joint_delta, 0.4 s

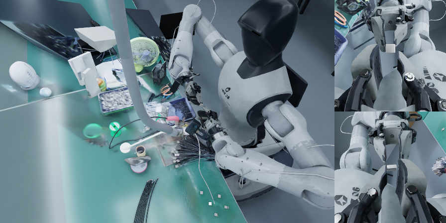R joints 54 -29 -62 -135 72 -32 20, 260 -6 287, 0 100 0, 45 0 -89, 11. L joints 147 16 -132 -134 -58 -34 -21, 260 33 286, 0 -100 0, -46 0 89, 20. Camera 621 552 1121, -20 -55 -81, -94 34 0

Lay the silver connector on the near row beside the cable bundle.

R500500500500500500500489 L512524496485519505545499
